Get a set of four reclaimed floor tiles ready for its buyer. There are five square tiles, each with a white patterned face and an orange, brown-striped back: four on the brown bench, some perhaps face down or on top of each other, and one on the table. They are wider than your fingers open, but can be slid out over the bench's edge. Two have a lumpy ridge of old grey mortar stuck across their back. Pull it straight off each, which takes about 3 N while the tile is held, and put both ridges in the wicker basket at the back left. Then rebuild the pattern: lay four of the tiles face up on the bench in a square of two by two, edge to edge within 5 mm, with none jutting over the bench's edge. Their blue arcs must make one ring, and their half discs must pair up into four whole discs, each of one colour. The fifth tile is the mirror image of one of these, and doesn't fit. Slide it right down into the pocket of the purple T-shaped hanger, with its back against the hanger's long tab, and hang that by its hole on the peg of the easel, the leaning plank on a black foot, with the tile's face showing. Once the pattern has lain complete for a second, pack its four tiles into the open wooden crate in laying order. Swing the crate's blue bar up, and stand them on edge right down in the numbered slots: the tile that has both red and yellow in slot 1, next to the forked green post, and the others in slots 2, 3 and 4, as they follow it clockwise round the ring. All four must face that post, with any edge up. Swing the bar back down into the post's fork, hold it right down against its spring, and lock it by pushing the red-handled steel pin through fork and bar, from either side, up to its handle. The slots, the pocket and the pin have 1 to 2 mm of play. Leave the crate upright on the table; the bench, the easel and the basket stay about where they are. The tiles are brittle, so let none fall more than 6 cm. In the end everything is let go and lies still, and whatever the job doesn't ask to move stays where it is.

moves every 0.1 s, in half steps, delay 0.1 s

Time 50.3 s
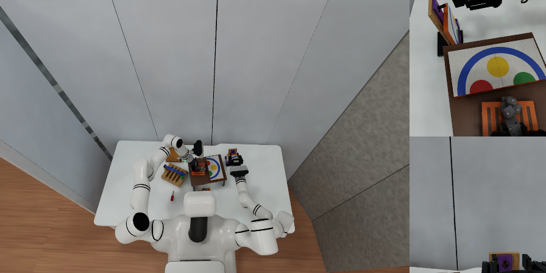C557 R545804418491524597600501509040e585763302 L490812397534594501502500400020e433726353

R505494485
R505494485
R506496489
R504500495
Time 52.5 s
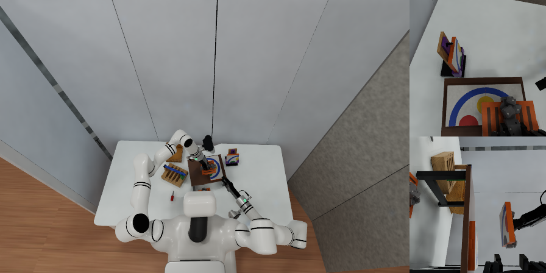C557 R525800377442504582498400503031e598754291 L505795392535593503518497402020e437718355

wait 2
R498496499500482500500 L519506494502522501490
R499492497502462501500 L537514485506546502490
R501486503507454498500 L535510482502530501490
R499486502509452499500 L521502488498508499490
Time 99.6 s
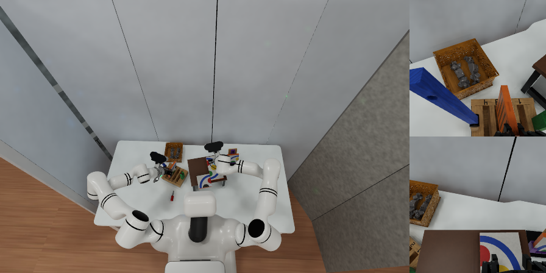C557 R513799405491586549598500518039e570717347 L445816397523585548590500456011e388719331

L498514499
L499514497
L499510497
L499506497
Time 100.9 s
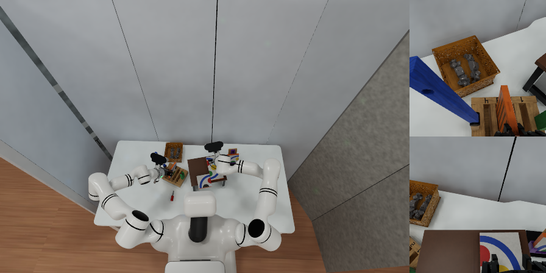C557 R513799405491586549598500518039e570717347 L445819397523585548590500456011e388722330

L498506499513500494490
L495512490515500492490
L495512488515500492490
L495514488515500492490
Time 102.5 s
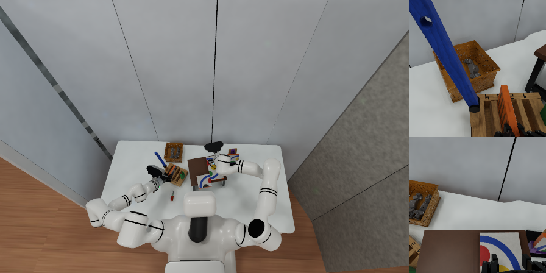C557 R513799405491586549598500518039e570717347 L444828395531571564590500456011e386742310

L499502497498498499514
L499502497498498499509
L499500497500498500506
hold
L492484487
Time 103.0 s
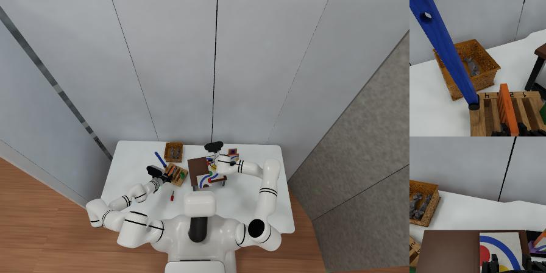C557 R513799405491586549598500518039e570717347 L444828395531571563590500456019e386741309

L485468476
L489464463496498494511
L499466458490496486511
L550476445473492460507
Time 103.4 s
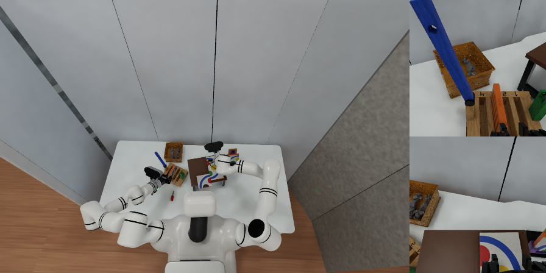C557 R513799405491586549598500518039e570717347 L444822389533571562590495457025e383737307

L594488432460490435500
L609480437463490421500
L600472446470490417500
L591470454482480414500
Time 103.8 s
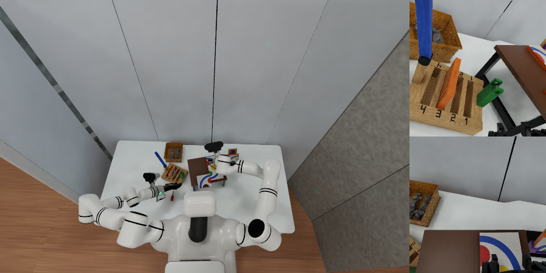C557 R513799405491586549598500518039e570717347 L462820374562563547578444472029e381732310

L592470456489472412500
L586486442490458415500
L579494444492448420500
L577498445492440422500
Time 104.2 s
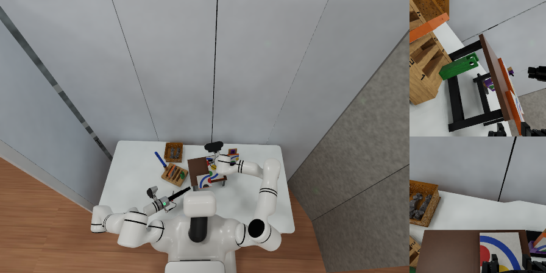C557 R513799405491586549598500518039e570717347 L477816366575524561537408490029e392749302

L576500449493438426500
L554492471496462454500
L530486491500488481500e555518472
L499496502e510502489
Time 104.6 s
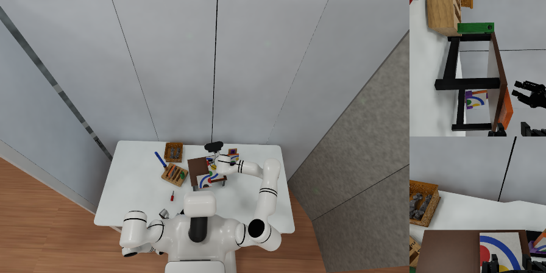C557 R513799405491586549598500518039e570717347 L489816358557500582500400500029e417768284

L499504497
hold
hold
hold
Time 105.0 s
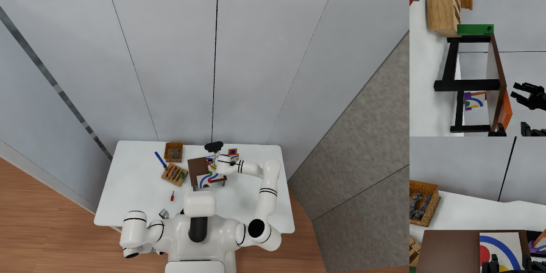C557 R513799405491586549598500518039e570717347 L488816358557500582500400500029e419768283

hold
hold
hold
L504496520
L509492537
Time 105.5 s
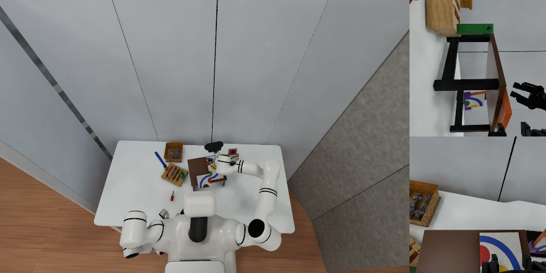C557 R513799405491586549598500518039e570717347 L488816359557500582500400500029e419768284

L509490537
L510496528
L509498524
L511496518e506502502
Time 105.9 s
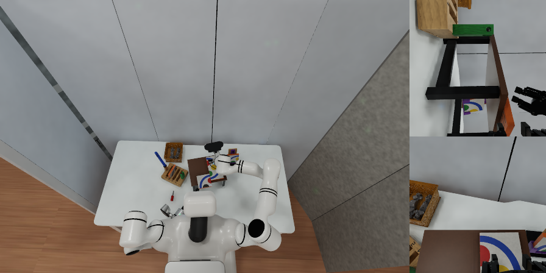C557 R513799405491586549598500518039e570717347 L490815365557500582500400500029e418769286

L508496513e505502497
L510500508
L510500509
L511500512
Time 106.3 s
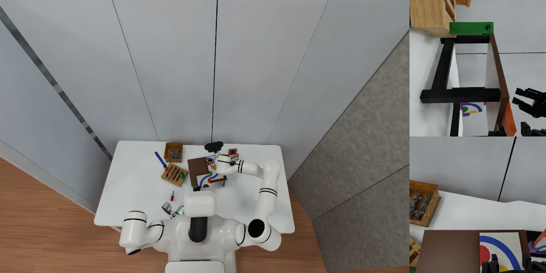C557 R513799405491586549598500518039e570717347 L492814368557500582500400500029e420769287

L510500514
L507500511
L503500505500500500470
L501500503499500502470
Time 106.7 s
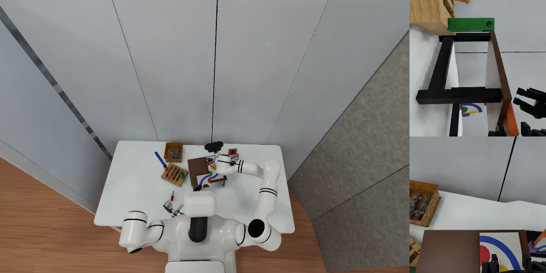C557 R513799405491586549598500518039e570717347 L493814370557500582500400500023e421769288

L501500503499500502482
L497500501500500500490
L496500501500498500490
L500500500500500500490
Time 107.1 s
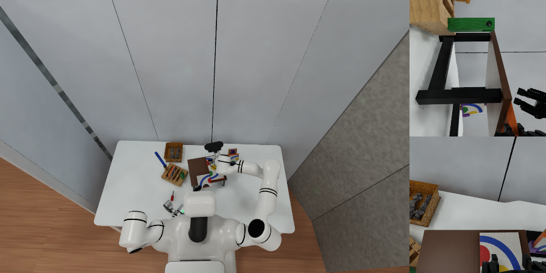C557 R513799405491586549598500518039e570717347 L493814370557500582500400500011e421769288

hold
hold
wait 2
L494478492
L488454484
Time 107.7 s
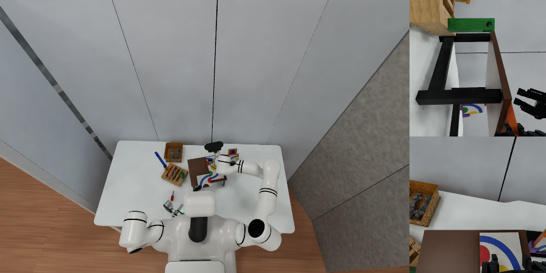C557 R513799405491586549598500518039e570717347 L493813370557500582500400500011e418768288

L452450499501512521490
L420458518502524545490
R495514528 L395472546505532569490
R490530558 L400482556504538583490
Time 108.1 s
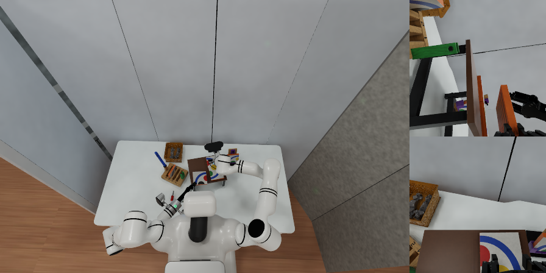C557 R513800406491586550598500518039e569718348 L484803372565511576519402498011e399758287

R485538571 L403484559505538588490
R480538567497498501500 L409484554504536590490
R482538555 L409484553506534590490
R484540543 L409478554508534591490
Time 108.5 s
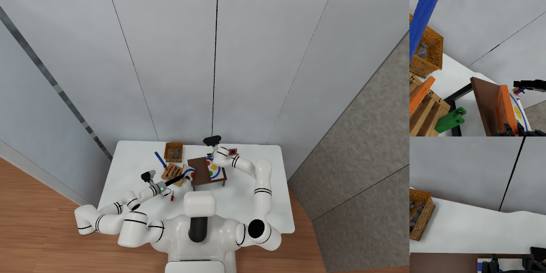C557 R512807420491587549598499519039e561722349 L466801383563550559570430484011e380730304

R487538519 L401474558509534589490
R491536501 L400466562509536587490
R498522487 L409478567513528571490e542408564
R505510478501502498500 L427492569514522553490e525480533
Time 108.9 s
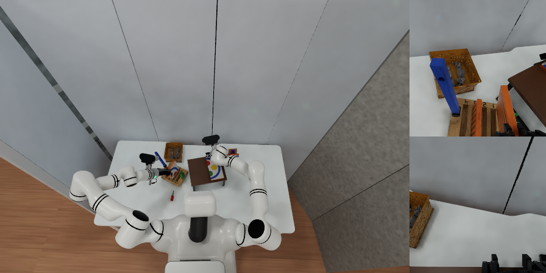C557 R510813424490587549598500519039e556726349 L446799392536579549591483462011e383701325

R510500470501510498500 L460548525500508527490
R518500464501518498500 L492570512495500509490
R522502459499520497500 L518574510
R522502459499518497500 L511578506496500501490
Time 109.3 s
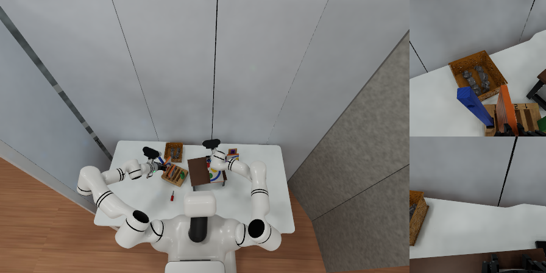C557 R511814418495586550600501509039e558726348 L438806400524584550590501456011e387704330

R515502473498510499500 L509548499
R509502490 L509518497
R506500500
hold
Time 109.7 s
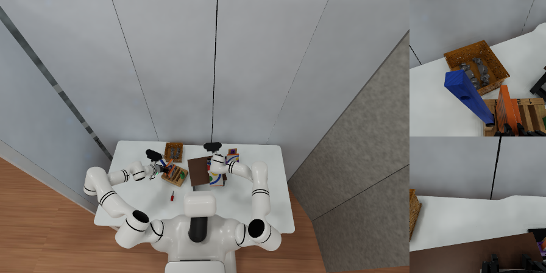C557 R513814413498587550600500503039e560726348 L439814400523585548590500456011e388711333

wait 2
L500506500
L500512500503500499490
L501512498
L499512496
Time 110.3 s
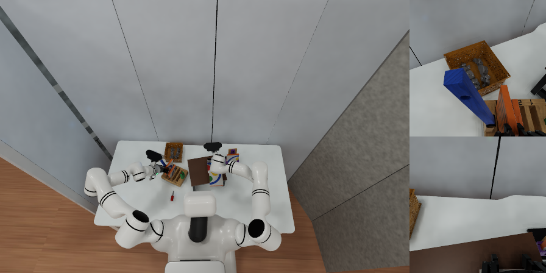C557 R514814413498587549600500503039e560726348 L439816400524584549590500456011e388713332

L500512500
L500512500
L503514499
L501508498
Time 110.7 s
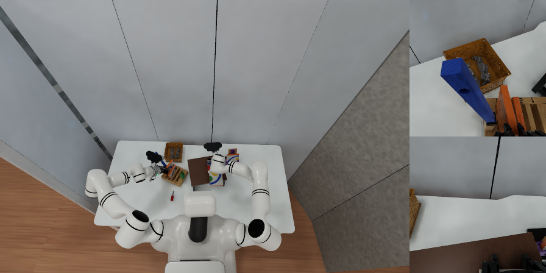C557 R514814413498587549600500503039e560726348 L439818400524584549590500456011e388715332

hold
hold
hold
L503500505
L505500512503500499490
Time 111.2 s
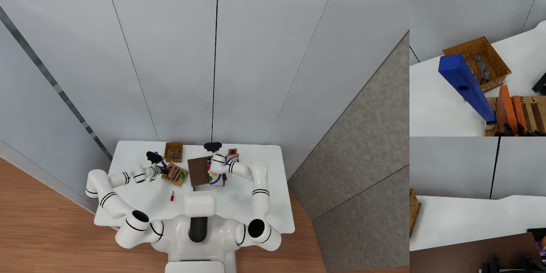C557 R514814413498587549600500503039e560726348 L439819400524584549590500456011e388716332

L502504507508500496490
L499508496513500494490
L494514487513500494490
L492518485513500494490
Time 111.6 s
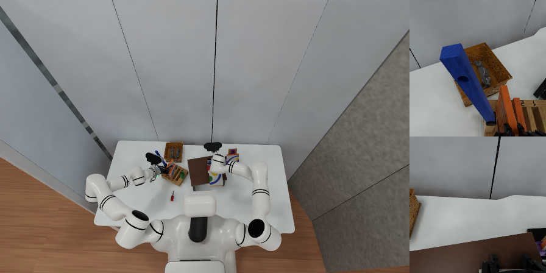C557 R514814413498587549600500503039e560726348 L440819402526580554590500456011e386721327

L494520485513500492490
L495520484513500492490
L495524484508498494490
L496528486503498497490
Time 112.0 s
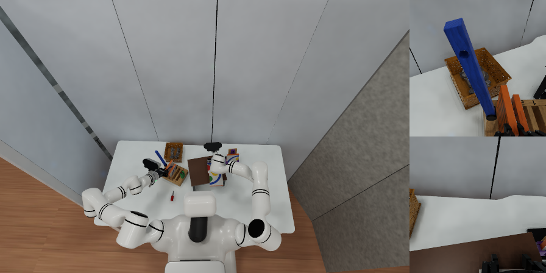C557 R514814413498587549600500503039e560726348 L439821400530572562590501456011e383731317

L499524491503500499490
L500520494
L500518494
L499518496501500498490
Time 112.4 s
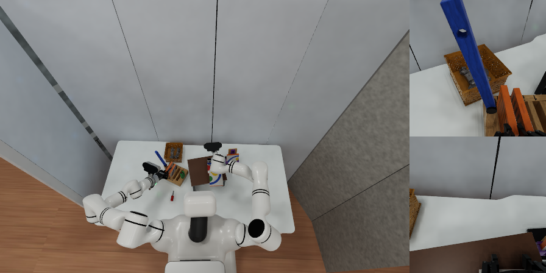C557 R514814413498587549600500503039e560726348 L438825399531571564590501456011e384736312

L499518496
L499512496
L499506496
L499504496
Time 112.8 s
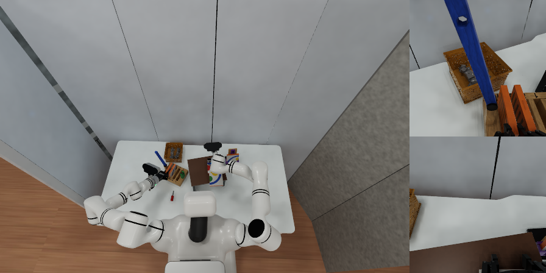C557 R514814413498587549600500503039e560726348 L438827399532570564590500456011e385738311

L499504496
L499504497
L499504497
L501504498
L501504498
L499504497
L499504497
L501504498
L499504497
L499504497
L499504496500498500514
L499504496500498500509
L499502496498500499506
L501494503
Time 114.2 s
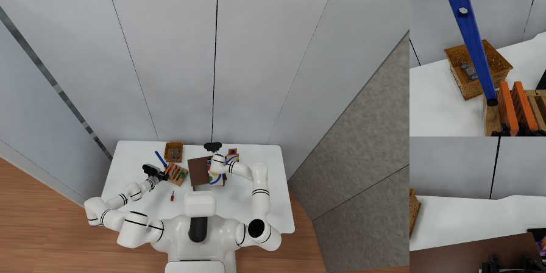C557 R514814413498587549600500503039e560726348 L438828398531570564590500457019e385739310

L492478491
L487468477
L490464465499498496511
L498464461497498491511
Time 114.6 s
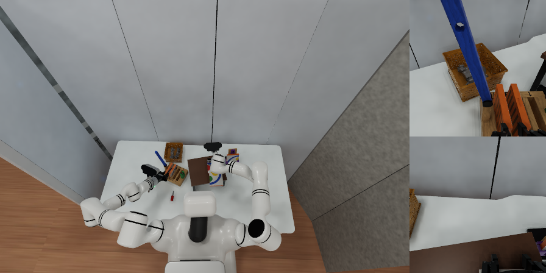C557 R514814413498587549600500503039e560726348 L438824395533570564590499456020e382736308

L553466459491500463507
L600466459488498441500
L619462457482492425500
L619462452477488417500
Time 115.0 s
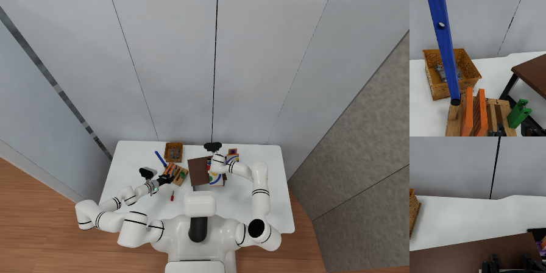C557 R514814413498587549600500503039e560726348 L451817387551561560585469459029e380733305

L589462447467478414500
L568456446462470410500
L578466441469480421500
L601478434481490431500e544574487
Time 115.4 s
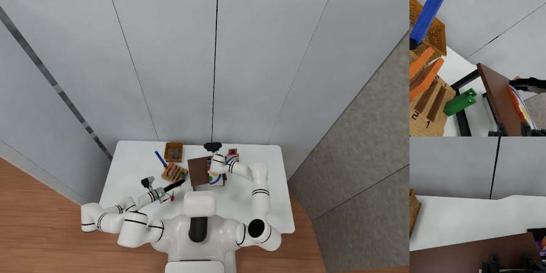C557 R514814413498587549600500503039e560726348 L469809375572536559554417484029e384740303

L624490442490492440500
L629506454493490445500
L630532469490478446500
L626552480488468448500
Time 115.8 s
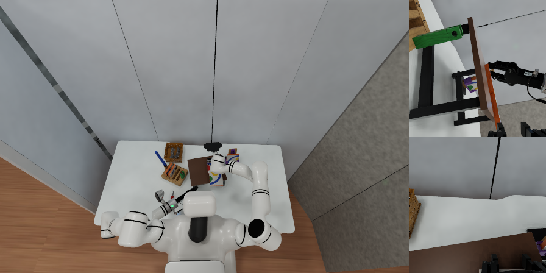C557 R514814413498587549600500503039e560726348 L491811365577511563518402494029e399757300

L585528485492480468500
L547490492499494485500
L503492503
L495502503
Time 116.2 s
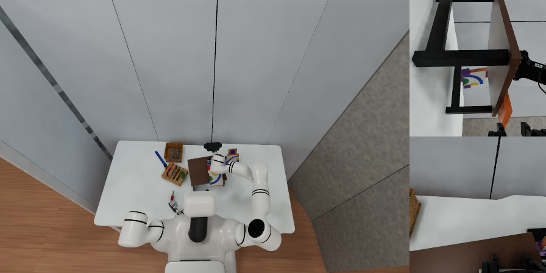C557 R514814413498587549600500503039e560726348 L504816363571500571500400500029e421770295

hold
hold
hold
L506494521
L514492536
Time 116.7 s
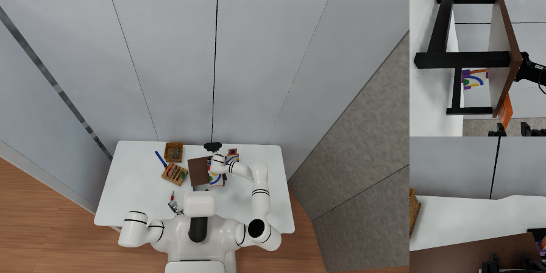C557 R514814413498587549600500503039e560726348 L504816364570500571500400500029e421770296

L516490535
L517494525
L518494521
L518496516
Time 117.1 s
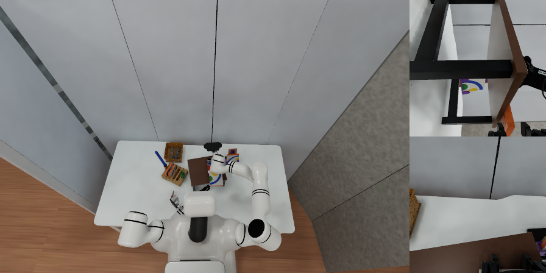C557 R514814413498587549600500503039e560726348 L506815370570500572500400500029e423770299

L511498512
L510500509
L511502510
L513500511
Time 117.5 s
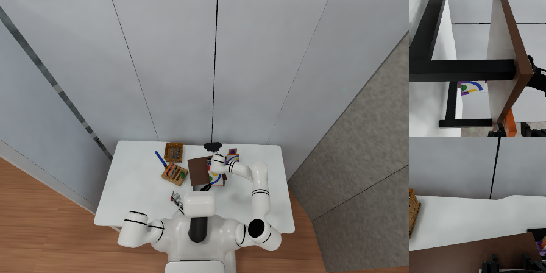C557 R514814413498587549600500503039e560726348 L509815372570500571500400500029e424770300

L513498511e511502499
L510500508
L506502500499502502470
L503502499500500500470
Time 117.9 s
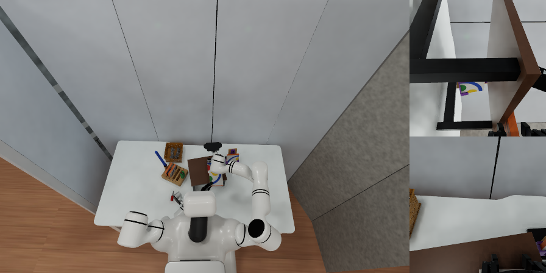C557 R514814413498587549600500503039e560726348 L511814374570500571500400500023e426770301

L498500499500500500482
L500500500500500500490
L500500500500500500490
L499500502500500500490
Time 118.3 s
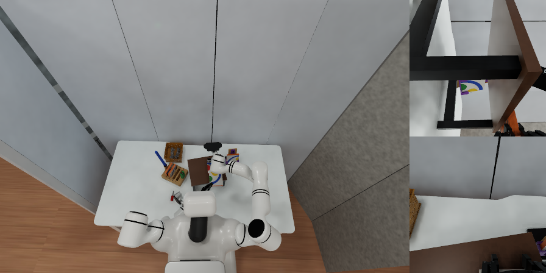C557 R514814413498587549600500503039e560726348 L511814374570500571500400500011e426770301

L500500500
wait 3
L494478494
L485454487
L445448495500508519490
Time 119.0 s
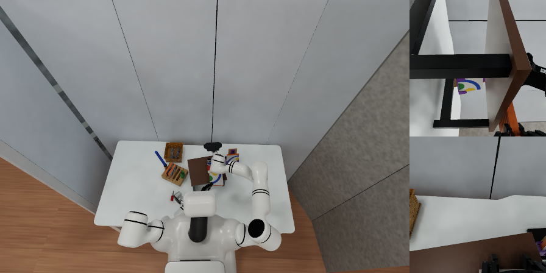C557 R514814413498587549600500503039e560726348 L511811373570499571499400500011e421768300

L410456504500514538490
L376468527504518552490
L371480534504522560490
R499500479 L369480546507516557490
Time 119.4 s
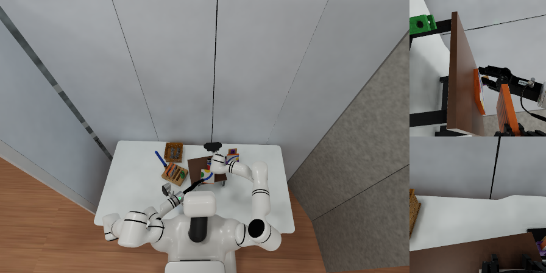C557 R514814413498587549600500503039e560726348 L494801376575518563524403498011e396755300

R499500458 L371478546509510549490
R500502448 L376490546511512563490
R502502448 L381490548515516576490e457372541
R502502450 L405496541515524585490
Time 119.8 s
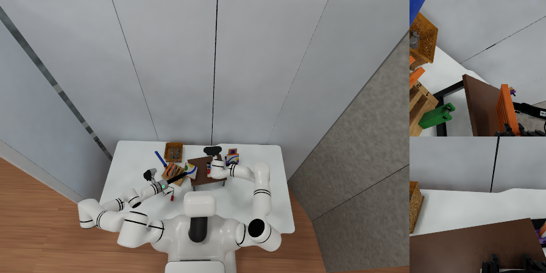C557 R513814405498587550600501503039e562727348 L469799385568545558562422488011e381731308

R500502448 L420506533508526587490
R500502448 L439506533511534590490
R500502448 L447508533511538590490
R502502469 L469524530507532568490
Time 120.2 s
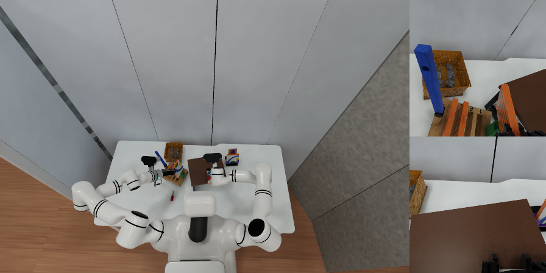C557 R513814395498587550600501503039e564727347 L453801390540576551591473468011e381714321

R501502490 L484540529504524546490
R502490507 L501562517499512523490
R501480511 L513568513498504508490
R500462513e501488503 L514546502
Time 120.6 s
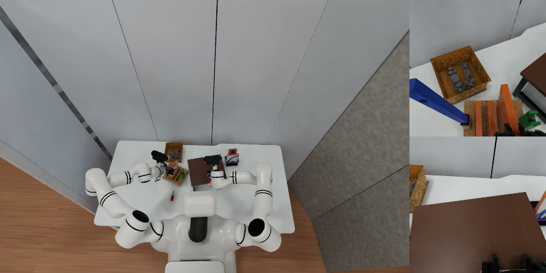C557 R513813393498587549600500503039e565727347 L449811396523585548590500456011e389714333

R501452511e503484503 L509516497
R500470506 L504500501
R499490502
hold
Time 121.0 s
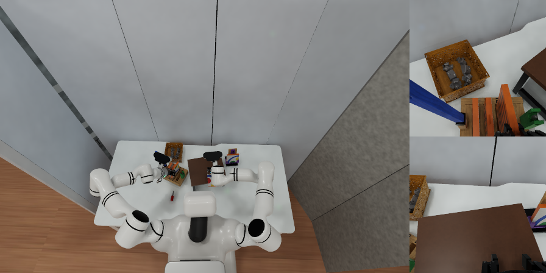C557 R513806395498587550600500503039e566725347 L450815395523585547590500456011e390718334

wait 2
L502508501
L504514501
L504514499
L501514498
